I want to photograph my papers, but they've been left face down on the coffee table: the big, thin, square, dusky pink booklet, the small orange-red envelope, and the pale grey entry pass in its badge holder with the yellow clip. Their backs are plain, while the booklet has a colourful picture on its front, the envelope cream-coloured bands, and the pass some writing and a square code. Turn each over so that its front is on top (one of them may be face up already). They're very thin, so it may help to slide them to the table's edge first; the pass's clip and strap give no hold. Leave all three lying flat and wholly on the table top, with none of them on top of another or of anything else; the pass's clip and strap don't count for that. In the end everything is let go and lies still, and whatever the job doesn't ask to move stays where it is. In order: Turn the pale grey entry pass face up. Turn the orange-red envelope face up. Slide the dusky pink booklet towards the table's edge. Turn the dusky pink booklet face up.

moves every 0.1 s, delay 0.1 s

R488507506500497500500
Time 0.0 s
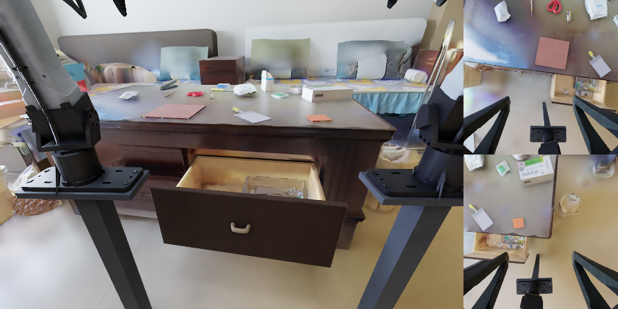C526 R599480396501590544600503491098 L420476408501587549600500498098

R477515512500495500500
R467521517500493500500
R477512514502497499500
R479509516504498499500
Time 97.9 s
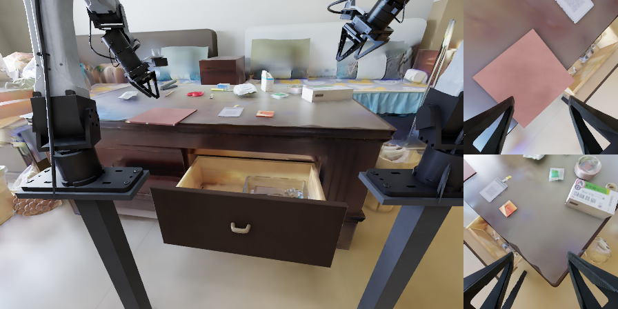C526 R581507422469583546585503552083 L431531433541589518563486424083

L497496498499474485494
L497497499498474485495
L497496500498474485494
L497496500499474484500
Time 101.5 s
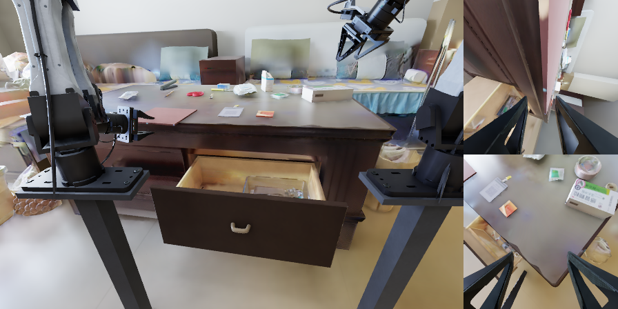C526 R581507422469583546585503552083 L430552421555532577512406531044

L497497521507496501500
L496498518506496501500
L495496516506496502500
L494496514505496503500
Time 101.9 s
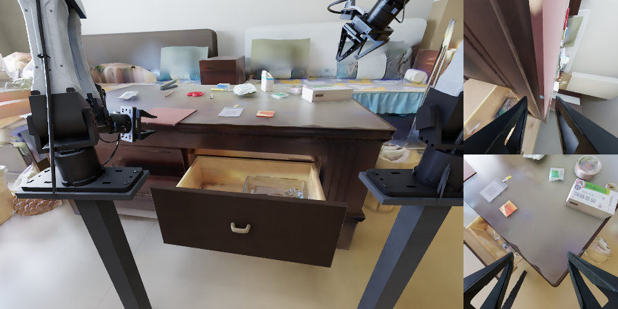C526 R581507422469583546585503552083 L431552423555530578511405529044

L494498513505496503500
L494498512504496503500
L494498512504496502500
L495498510503497502500
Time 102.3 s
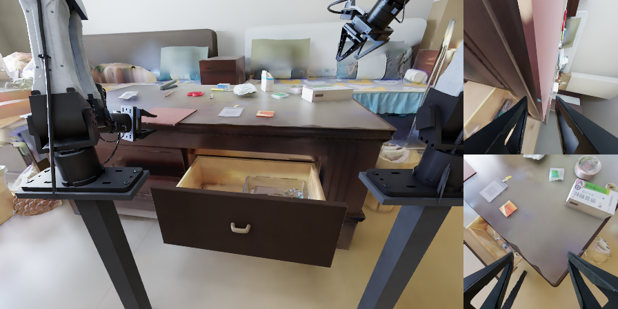C526 R581507422469583546585503552083 L430552424554529579512405528044

L496499506503498501500
L498499503
hold
hold
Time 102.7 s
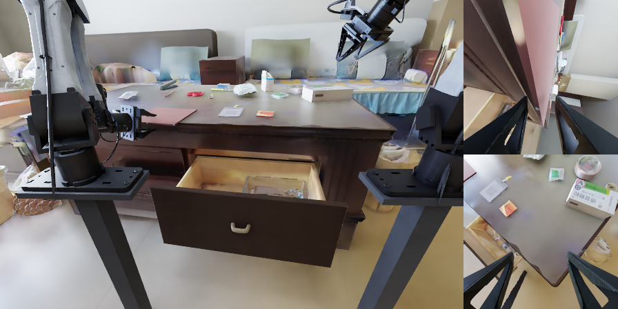C526 R581507422469583546585503552083 L429552426552528581512404526044

hold
hold
hold
L501501499499500500486
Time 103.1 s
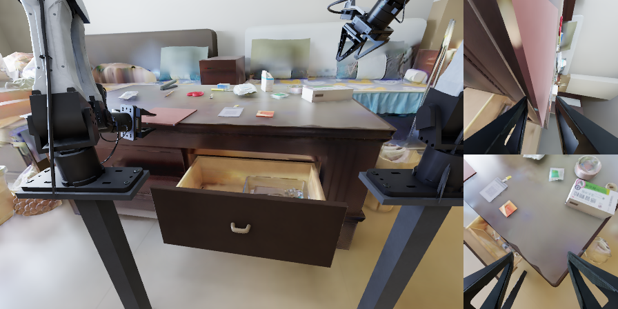C526 R581507422469583546585503552083 L429552426552528581512404525044

L500500499499500500486
L501501499499500500493
L500500499
L500501499
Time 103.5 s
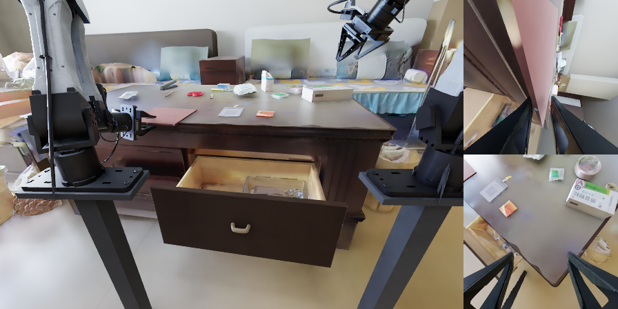C526 R581507422469583546585503552083 L429552426552528581512404525031

L500501499
L500501499499500500490
L500501499499500500490
L500500500499500500494
hold
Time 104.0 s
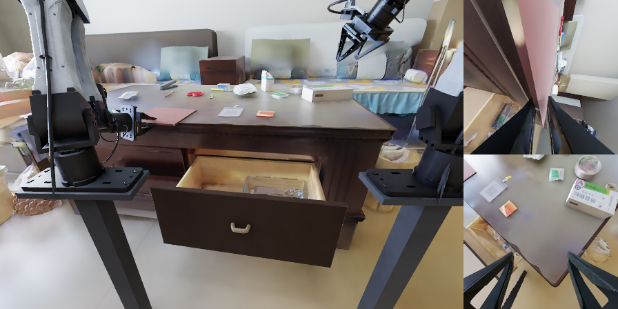C526 R581507422469583546585503552083 L430552426552529581512404526021

hold
L500497501
L500497501502500501489
L500498501502500501489
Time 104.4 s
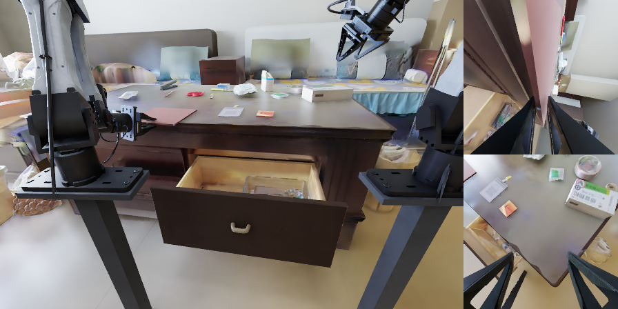C526 R581507422469583546585503552083 L429552426552529581511404527016

L500499500501500501494
hold
hold
hold
L500499500501500501489
